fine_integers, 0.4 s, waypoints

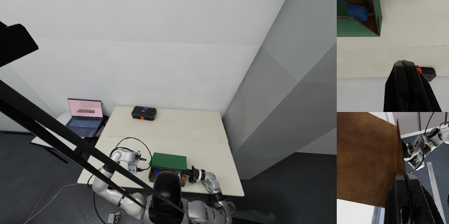R 209 -92 203, 13 97 20, -96 8 26, 2. L 260 182 271, 42 -3 -91, 8 100 0, 0. Camera -79 -15 1034, 69 4 -72, 5 -100 0
20934,-9242,20251,-8445,12728,14034,244,25964,18201,27135,1103,27047,-213,0

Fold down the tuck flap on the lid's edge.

20934,-9242,20251,-8457,12610,14106,1387,25708,14773,26365,1062,27103,-226,0
